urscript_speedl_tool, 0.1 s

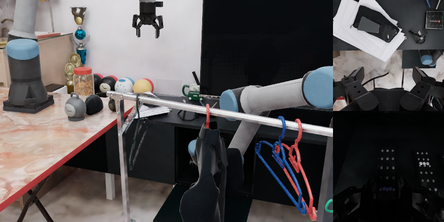R 196 922 1811, 22 72 66, 95 0 -31, 38. L -88 249 1846, -1 100 0, 93 1 -36, 85. Camera 1213, 0 32 95, 100 0 0

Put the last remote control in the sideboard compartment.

speedl(in_tool([0.009, 0.022, 0.031, -0.03, 0.04, 0.07]), a=5) # right
rq_move(255) # right
speedl(in_tool([0.000, 0.000, 0.000, 0.00, 0.00, 0.00]), a=5) # left
rq_move(0) # left
